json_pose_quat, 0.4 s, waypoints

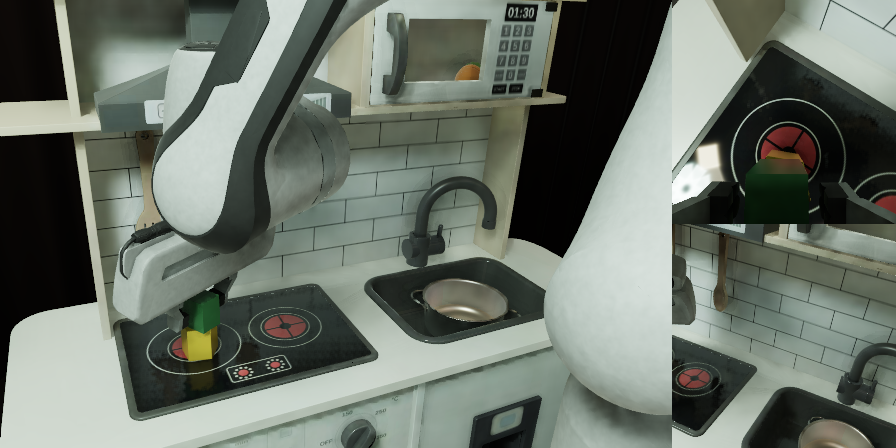R 357 243 64, 13 9 -99, 54 -84 0, 46. Camera -196 347 397, 83 -40 -39, -42 -91 4
{"arm": {"position": [0.357, 0.243, 0.064], "rotation": [0.022, -0.956, -0.281, -0.076], "gripper": 0.046}}

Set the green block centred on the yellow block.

{"arm": {"position": [0.350, 0.245, 0.073], "rotation": [0.022, -0.957, -0.281, -0.076]}}
